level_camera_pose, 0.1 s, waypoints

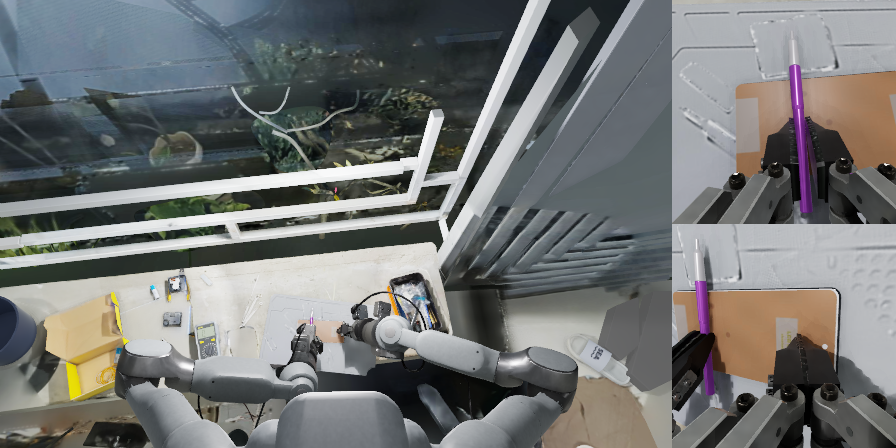R 17 1351 313, -46 87 19, 88 47 -4, 0. L -68 1349 310, 4 81 58, 100 -1 -5, 7. Camera 1366, 1 89 45, 100 -1 0
R504838328454587519588547496000 L483837327504581558600499495007

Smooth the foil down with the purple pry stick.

R505839328455587518588547497000 L480838328503582558600500495000
